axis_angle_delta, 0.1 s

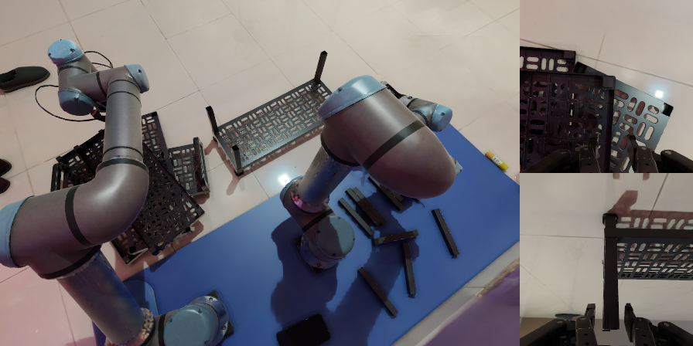R 379 -654 198, 87 2 -50, -2 100 1, 36. L 754 169 182, 2 -2 -100, 27 -96 2, 36. Camera -2 24 1003, 34 -20 -92, -51 -86 0

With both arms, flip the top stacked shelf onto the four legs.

right position: 0.0 1.2 1.6; rotation: -0.82 0.56 0.09 6.0; gripper: 3.7
left position: 0.0 0.0 0.0; rotation: 0.19 0.93 0.30 0.1; gripper: 3.6
